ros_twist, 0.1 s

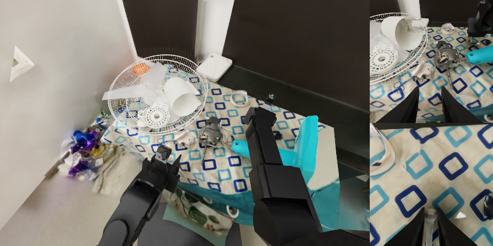R 578 -282 44, 43 -29 -86, -54 -84 1, 17. L 379 57 178, 79 -40 -47, -45 -89 0, 30. Base. Camera 218 24 655, 50 0 -87, 0 -100 0

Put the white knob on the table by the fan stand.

right_twist: {linear: {x: -0.002, y: 0.058, z: -0.049}, angular: {x: 0.03, y: 0.04, z: 0.03}}
right_gripper: {position: 0.002}
left_twist: {linear: {x: 0.000, y: 0.000, z: 0.000}, angular: {x: 0.00, y: 0.00, z: 0.00}}
left_gripper: {position: 0.030}
cmd_vel: {linear: {x: 0.000, y: 0.000}, angular: {z: 0.00}}
